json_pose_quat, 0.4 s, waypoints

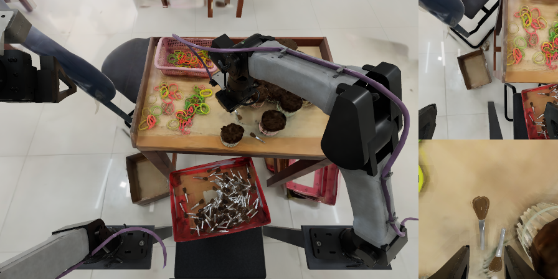R 400 -21 37, 12 2 -99, 59 -81 5, 28. L 272 348 298, 45 -1 -89, 0 -100 2, 90. Camera 56 52 578, 38 0 -92, 0 -100 0
{"right": {"position": [0.400, -0.021, 0.037], "rotation": [0.009, 0.949, 0.311, 0.059], "gripper": 0.028}, "left": {"position": [0.272, 0.348, 0.298], "rotation": [0.008, 0.973, 0.002, 0.232], "gripper": 0.090}}

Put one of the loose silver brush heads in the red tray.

{"right": {"position": [0.398, -0.014, 0.003], "rotation": [-0.018, 0.946, 0.316, 0.068], "gripper": 0.027}}
